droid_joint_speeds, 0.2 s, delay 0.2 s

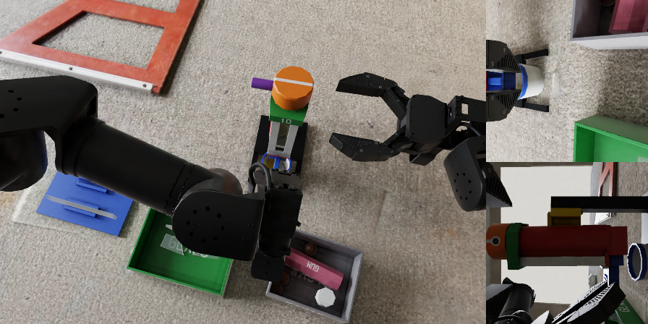R joints -50 -40 51 -68 125 6 -71, 513 -61 235, -5 100 0, -100 -5 -3, 95. L joints -84 25 -107 -117 -53 15 -87, 436 3 81, 62 4 -79, -5 100 1, 22. Camera 157 -5 761, 40 10 -91, 25 -97 0

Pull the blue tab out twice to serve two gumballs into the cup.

[0.00, 0.00, 0.00, 0.00, 0.00, 0.00, 0.00, 0.12, 0.01, 0.00, 0.00, -0.01, -0.01, 0.02, 0.00, 0.93]
